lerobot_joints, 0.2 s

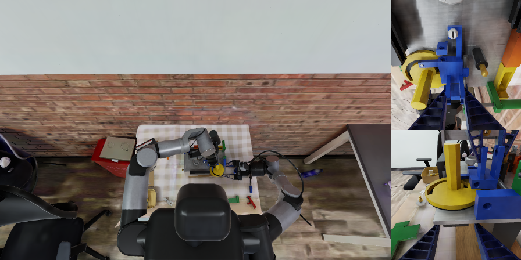R joints -39 -56 59 -52 -161 81 143, 333 -169 131, -1 98 -18, 100 1 -1, 51. L joints -104 25 -82 -75 104 65 -71, 376 -127 214, 0 -25 -97, 100 -1 0, 24. Camera 25 -4 1296, 45 0 -89, -1 -100 0
{"right_j1.pos": -39.2, "right_j2.pos": -56.1, "right_j3.pos": 58.5, "right_j4.pos": -52.2, "right_j5.pos": -161.1, "right_j6.pos": 81.5, "right_j7.pos": 143.0, "right_grip.pos": 50, "left_j1.pos": -103.6, "left_j2.pos": 25.4, "left_j3.pos": -81.9, "left_j4.pos": -74.5, "left_j5.pos": 103.5, "left_j6.pos": 64.6, "left_j7.pos": -71.0, "left_grip.pos": 23}

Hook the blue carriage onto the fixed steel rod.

{"right_j1.pos": -39.2, "right_j2.pos": -56.1, "right_j3.pos": 58.5, "right_j4.pos": -52.2, "right_j5.pos": -161.1, "right_j6.pos": 81.5, "right_j7.pos": 143.0, "right_grip.pos": 50, "left_j1.pos": -103.6, "left_j2.pos": 25.8, "left_j3.pos": -82.1, "left_j4.pos": -75.5, "left_j5.pos": 103.0, "left_j6.pos": 64.2, "left_j7.pos": -71.6, "left_grip.pos": 36}
